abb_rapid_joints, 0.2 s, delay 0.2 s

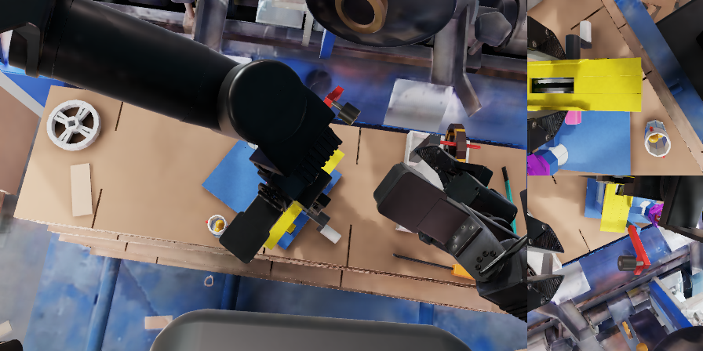R joints 97 -113 -104 -152 -113 71 -59, 340 -154 189, 62 16 -77, 75 -41 51, 25. L joints 79 160 60 -111 -24 -22 -58, 313 -2 46, 8 -5 -100, 49 87 0, 54. Camera 148 24 773, 25 4 -97, 16 -99 0
T_ROB_R: MoveAbsJ [97.4,-113.0,-103.5,-151.9,-112.8,70.7,-59.2], vmax, fine, tool0;
T_ROB_R: g_MoveTo 25.1;
T_ROB_L: MoveAbsJ [78.9,160.0,60.4,-111.0,-23.7,-22.3,-57.6], vmax, fine, tool0;
T_ROB_L: g_MoveTo 53.9;

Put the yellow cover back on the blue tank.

T_ROB_R: g_MoveTo 26.4;
T_ROB_L: MoveAbsJ [79.4,160.0,60.2,-110.6,-24.4,-22.3,-57.5], vmax, fine, tool0;
T_ROB_L: g_MoveTo 41.7;
